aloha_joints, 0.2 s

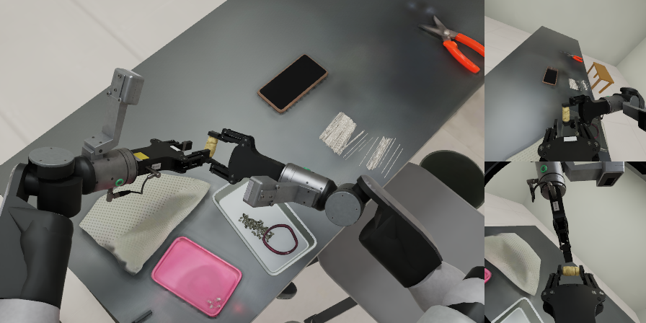R joints -18 20 7 -128 -17 11 23, 473 -200 153, 95 32 -8, 29 -73 61, 40. L joints -91 12 95 -60 -83 36 -48, 485 -166 174, -13 -82 -56, -93 -9 34, 39. Camera 127 62 965, 32 -31 -90, -70 -72 0
[-1.591, 0.208, 1.654, -1.039, -1.452, 0.634, -0.834, 0.56, -0.314, 0.354, 0.130, -2.227, -0.297, 0.198, 0.408, 0.57]

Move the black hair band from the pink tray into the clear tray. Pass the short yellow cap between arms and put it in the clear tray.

[-1.591, 0.208, 1.654, -1.039, -1.452, 0.634, -0.834, 0.57, -0.311, 0.353, 0.123, -2.225, -0.301, 0.201, 0.406, 0.00]
